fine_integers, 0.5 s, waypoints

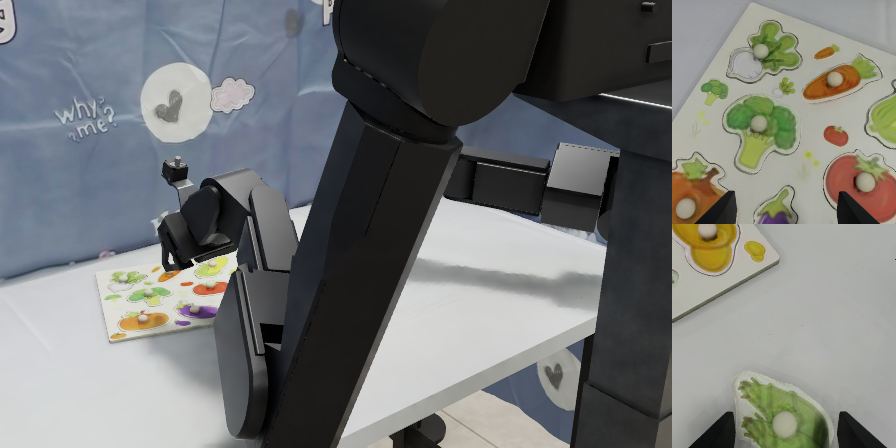R 497 -103 35, 55 44 -71, 63 -78 0, 46. L 486 197 78, 69 11 -71, 15 -99 0, 47. Camera -411 609 510, 74 -56 -37, -60 -80 0
49703,-10254,3504,-25373,-9036,-10425,4646,48601,19651,7778,-28473,-2078,-11608,4718

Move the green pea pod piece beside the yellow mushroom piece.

49956,-9935,2177,-25296,-9130,-10420,4622,48605,19650,7784,-28473,-2078,-11609,4770
